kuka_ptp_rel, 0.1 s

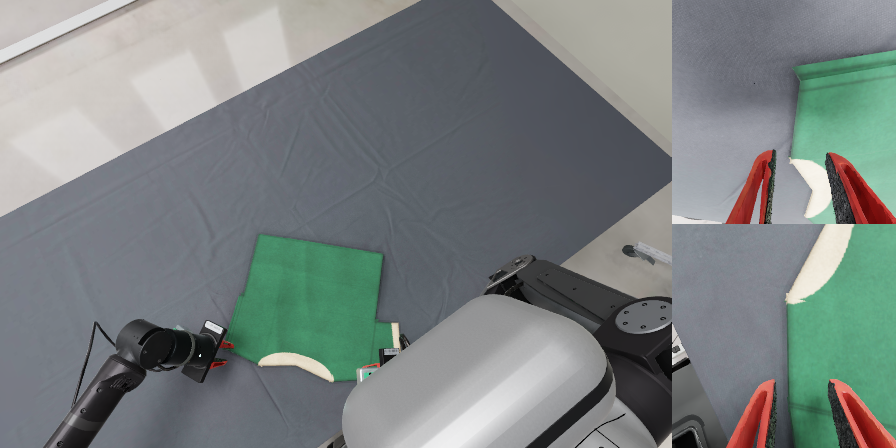R joints -28 159 -35 -94 -93 39, 149 32 47, 35 53 -77, 84 -54 1, 28. L joints -19 133 -75 1 73 -87, 360 250 60, -22 -24 -95, 54 -84 8, 27. Camera 218 67 926, 27 -19 -94, -58 -82 0

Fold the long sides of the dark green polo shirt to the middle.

R: PTP_REL {A1 0.07, A2 0.09, A3 -0.31, A4 0.03, A5 0.22, A6 0.02}
R: GRIP(26.9)
L: PTP_REL {A1 0.09, A2 0.06, A3 0.14, A4 0.28, A5 -0.02, A6 -0.05}
L: GRIP(26.6)
